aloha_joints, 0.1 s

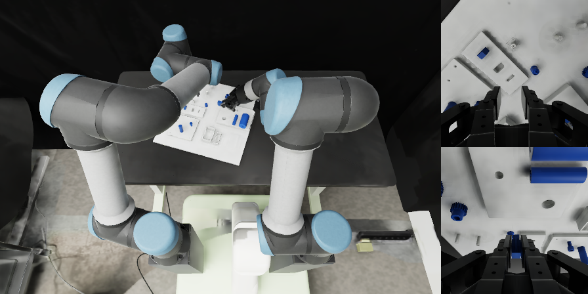R joints -180 -63 119 -161 -50 114, 561 45 78, 20 65 -74, -95 30 0, 11. L joints -197 -68 100 -118 -98 -46, 582 178 116, -10 -12 -99, 49 -87 5, 25. Camera -144 47 1025, 46 2 -89, -1 -100 -2
[-3.432, -1.183, 1.741, -2.064, -1.716, -0.797, 0.29, -3.137, -1.097, 2.069, -2.815, -0.870, 1.984, 0.13]

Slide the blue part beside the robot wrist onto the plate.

[-3.424, -1.202, 1.773, -2.102, -1.617, -0.299, 0.29, -3.176, -1.077, 2.094, -2.822, -0.862, 1.933, 0.00]
